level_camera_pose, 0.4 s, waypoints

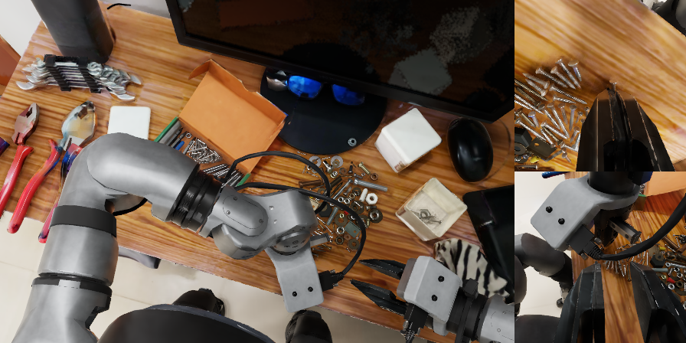R 129 554 33, -79 49 37, 43 1 90, 20. L 35 656 73, 1 99 -10, -96 -2 -28, 1. Camera 669, 0 96 28, 100 0 0
R532638258421549537543501590020 L509664268501599490404498472001

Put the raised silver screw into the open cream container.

R532638258421550537543502590022 L509654269519595476411506454000
